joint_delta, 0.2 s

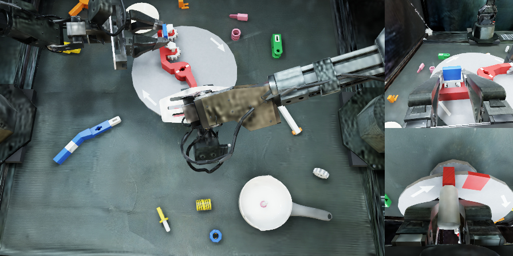R joints 9 18 2 -29 72 -79, 31 -23 126, 47 8 -88, -16 99 0, 12. L joints 31 2 53 28 -49 -15, 160 49 168, 16 -97 -15, -99 -16 -1, 29. Camera -263 -23 776, 33 1 -95, 2 -100 0

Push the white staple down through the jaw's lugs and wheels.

R500500500500500500488 L501516507490474515471
